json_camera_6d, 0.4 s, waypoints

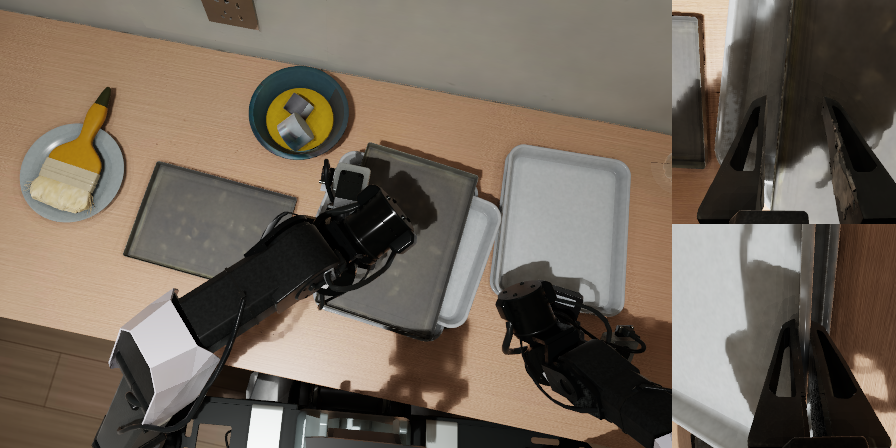R 350 127 803, 43 -25 87, -15 93 34, 5. L 10 9 724, 9 -21 97, 98 21 -5, 30. Camera 865, 0 -21 -98
{"right": {"position": [0.350, 0.127, 0.803], "rotation": [0.890, 0.272, -0.366, -0.145, 0.929, 0.339], "gripper": 0.005}, "left": {"position": [0.010, 0.009, 0.724], "rotation": [0.195, -0.955, -0.224, 0.976, 0.211, -0.050], "gripper": 0.030}}

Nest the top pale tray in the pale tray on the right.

{"right": {"position": [0.352, 0.128, 0.816], "rotation": [0.896, 0.255, -0.363, -0.147, 0.943, 0.299], "gripper": 0.000}, "left": {"position": [0.009, 0.000, 0.739], "rotation": [0.266, -0.937, -0.228, 0.956, 0.287, -0.061], "gripper": 0.030}}
